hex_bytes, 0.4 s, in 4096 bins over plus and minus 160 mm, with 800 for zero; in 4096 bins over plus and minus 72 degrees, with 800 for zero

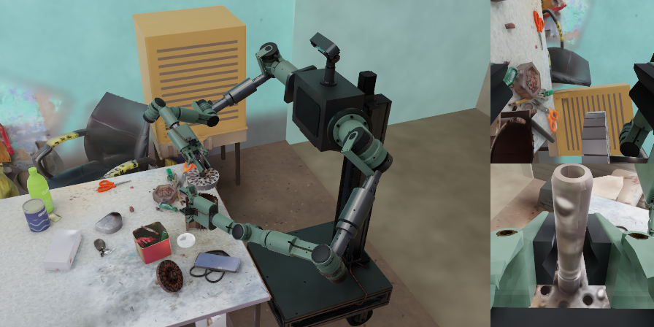R -163 1037 1497, 58 51 -63, -74 0 -67, 16. L -243 1104 1374, -68 16 72, 4 -97 25, 75. Base. Camera 1343, 0 56 83, 100 0 0

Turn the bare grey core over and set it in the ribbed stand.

800800800800800800FE056186B7677436CE7A5001800800800
